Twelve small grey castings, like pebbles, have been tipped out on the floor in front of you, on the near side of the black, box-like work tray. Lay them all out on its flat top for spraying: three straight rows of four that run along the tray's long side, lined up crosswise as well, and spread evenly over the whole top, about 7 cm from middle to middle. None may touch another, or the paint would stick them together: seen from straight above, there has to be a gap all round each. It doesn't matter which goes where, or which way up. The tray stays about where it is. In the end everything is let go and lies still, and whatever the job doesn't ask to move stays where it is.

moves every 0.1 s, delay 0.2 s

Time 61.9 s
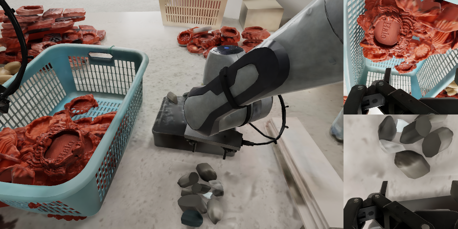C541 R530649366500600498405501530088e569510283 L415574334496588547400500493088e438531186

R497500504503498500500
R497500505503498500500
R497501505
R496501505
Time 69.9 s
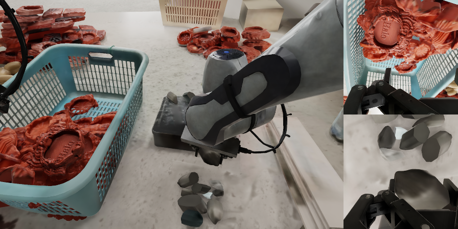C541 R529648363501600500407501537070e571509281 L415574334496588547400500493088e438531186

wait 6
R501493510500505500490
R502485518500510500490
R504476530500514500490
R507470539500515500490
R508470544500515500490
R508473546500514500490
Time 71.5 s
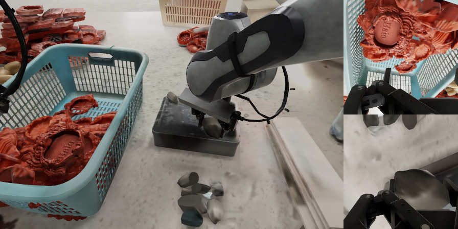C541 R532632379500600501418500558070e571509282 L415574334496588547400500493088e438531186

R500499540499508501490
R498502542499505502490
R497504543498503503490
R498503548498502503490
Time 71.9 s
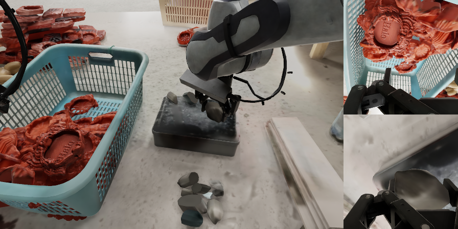C541 R535628392503600502424501565070e569512288 L415574334496588547400500493088e438531186

R497504540498501503490
R497507543498499504490
R496509545498498504490
R496510551499498504490
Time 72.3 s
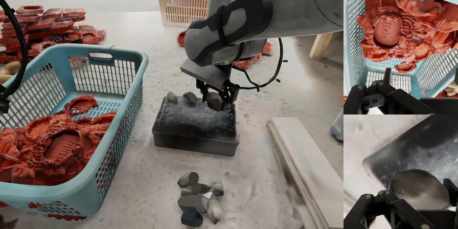C541 R536627402504600501427502568070e566516295 L415574334496588547400500493088e438531186

R495510542499498504490
R495512544499498504490
R494513545498498504490
R495513549498497505490
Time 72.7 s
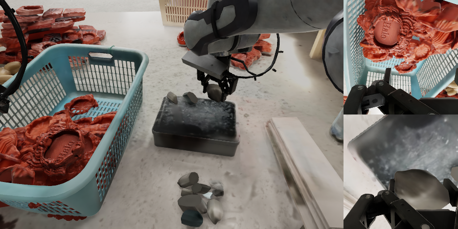C541 R538627414504600501427502568070e563522302 L415574334496588547400500493088e438531186

R494524549499497505490
R494535546499497505490
R491537535499497505490
R489541523498497505490
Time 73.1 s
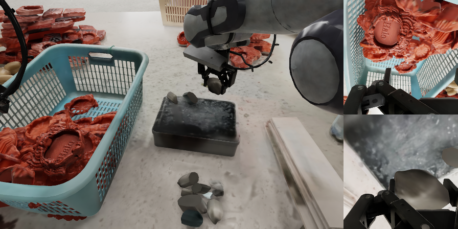C541 R540628425505600501427503568070e561530311 L415574334496588547400500493088e438531186

R487539514499497506490
R486535508499497506490
R487525506500497506490
R487522507500497507490
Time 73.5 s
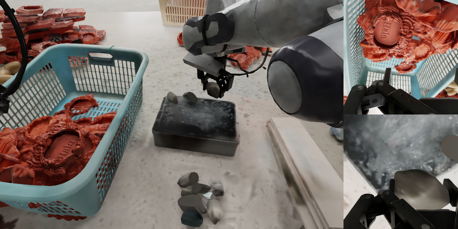C541 R540638431506600500427504568070e560539317 L415574334496588547400500493088e438531186

R488520507501497507490
R488520507501497507490
R489521507501497506490
R489521506501498506490
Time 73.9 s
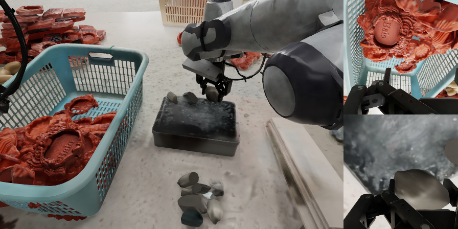C541 R540642431506600499427505568070e559541319 L415574334496588547400500493088e438531186

R489520506501498506490
R489520506501498507490
R489520506501498507490
R489517506501498507490
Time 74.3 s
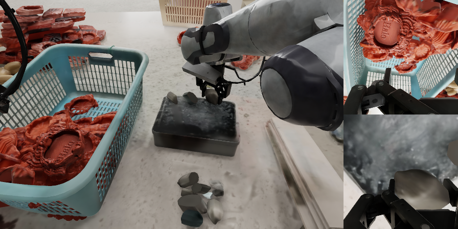C541 R540645431506600499427505568070e559542319 L415574334496588547400500493088e438531186

R489514506501497506490
R489512506501497506490
R489511506501497506490
R489510506501498506490
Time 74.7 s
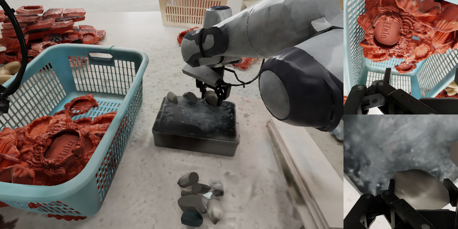C541 R540647431506600499427505568070e558543320 L415574334496588547400500493088e438531186

R489511506501498506490
R491510505501498505490
R494507504501498504490
R497504502
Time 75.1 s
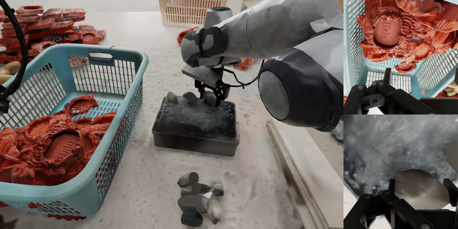C541 R538648432503600499426502567070e559544320 L415574334496588547400500493088e438531186

hold
R499498500
R499497499
R500498498
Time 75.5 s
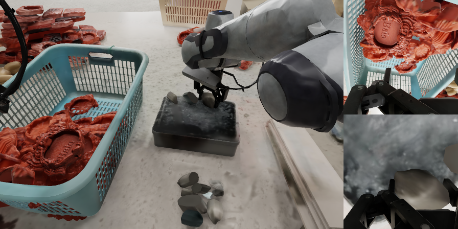C541 R537650433500600500425500566069e559545321 L415574334496588547400500493088e438531186

R500499498
R501499498
R501499498
R501499497
R501499498
R501499498
R501499498499501500519
R501499497499501500519
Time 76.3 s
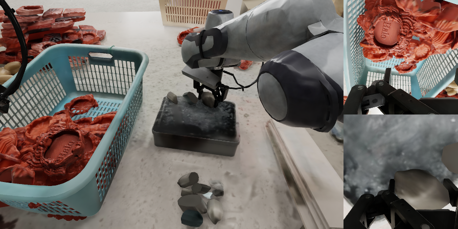C541 R537650433500600500425500566069e559545321 L415574334496588547400500493088e438531186

R501499497499501500519
R501499497499500499513
R500499497
R500499498
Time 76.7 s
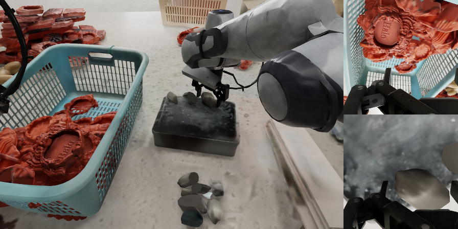C541 R537650433500600500425500566088e559545321 L415574334496588547400500493088e438531186

hold
hold
hold
hold
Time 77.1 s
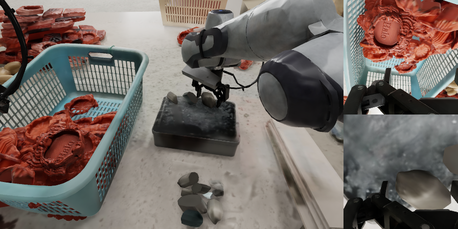C541 R537650433500600499425500566088e559545321 L415574334496588547400500493088e438531186

hold
R500492501
R501483501
R501470501
R502460501
R503457497501498499500
R504458493501495498500
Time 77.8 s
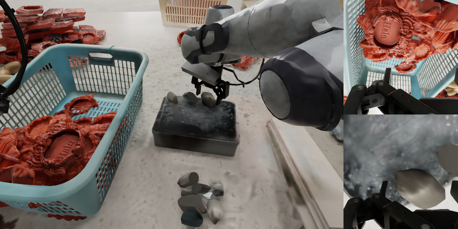C541 R536645433499600499425500566088e559543320 L415574334496588547400500493088e438531186

R504472478501492498500
R505485464500491497500
R507497458500491497500
R508504452501492497500
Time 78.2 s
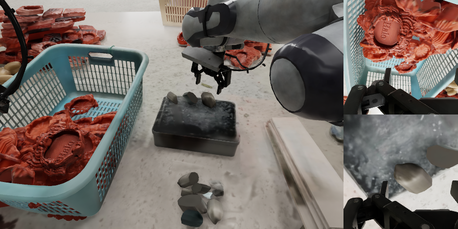C541 R535633431497600499423498564088e561537316 L415574334496588547400500493088e438531186

R508507450502492497500
R508508447502491497500
R508506456503492497500
R508505456503492498500
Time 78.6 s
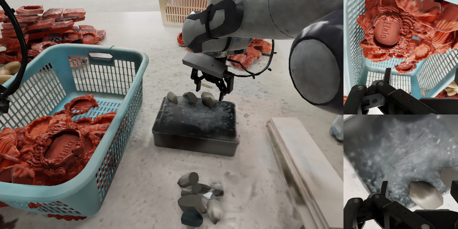C541 R535633418498600497419500559088e561528309 L415574334496588547400500493088e438531186

R508504455503492498500
R509505452503492498500
R508503460503493498500
R507503459503493499493
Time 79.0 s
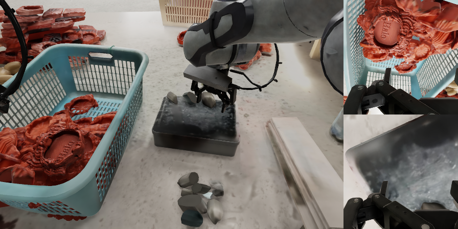C541 R535635405499600497416501554088e563521301 L415574334496588547400500493088e438531186

R507503458504492499493
R507504455504492499493
R507503462504493499500
R506502460504494499500
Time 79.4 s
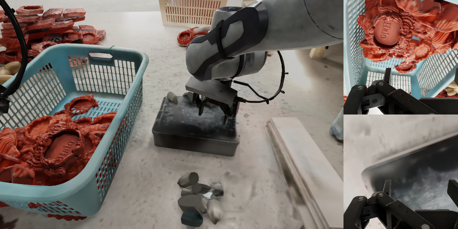C541 R535637393499600497413501550081e566516294 L415574334496588547400500493088e438531186

R505502459504496499500
R505503455504497499500
R504502463504498499500
R504504462504499499494
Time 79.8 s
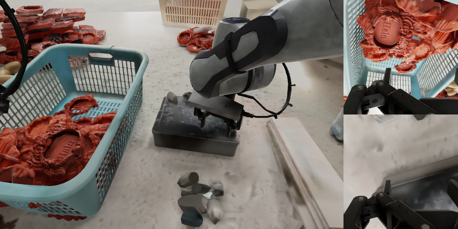C541 R536639381499600497411501546081e570511287 L415574334496588547400500493088e438531186

R503507462504500499494
R503510460504500499495
R502508468504500499500
R501509473504500500500
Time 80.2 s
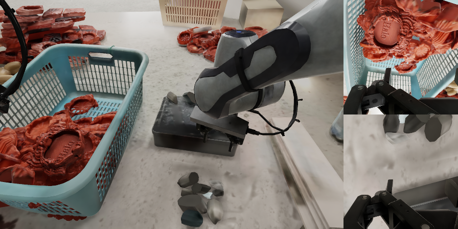C541 R536642368500600496411502545075e573508281 L415574334496588547400500493088e438531186

R501509479504500500500
R501509483504500500500
R500509486504500500500
R500506490504500500500
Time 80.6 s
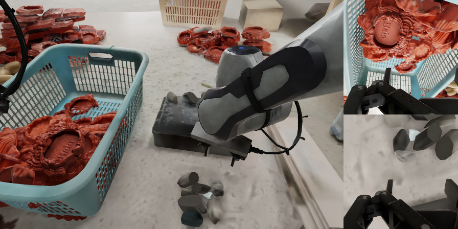C541 R537646359500600496411502545075e575507277 L415574334496588547400500493088e438531186

R499505493504500500500
R499504496504500500500
R499504498504500500500
R499504498504500500500
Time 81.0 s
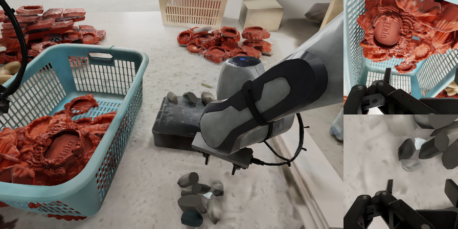C541 R537649355500600496411502545075e575507277 L415574334496588547400500493088e438531186

R499505498504500500500
R498505499504500500500
R498503501504500500500
R498502503504500500500
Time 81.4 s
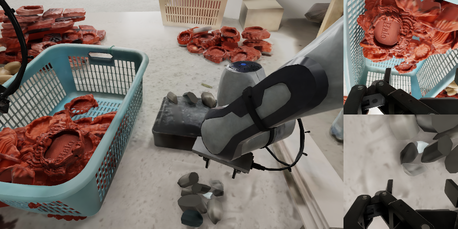C541 R537651353500600497411502545075e575507277 L415574334496588547400500493088e438531186

R498500504504500500500
R498500504504500500500
R498500504503500500500
R498500504503500500500
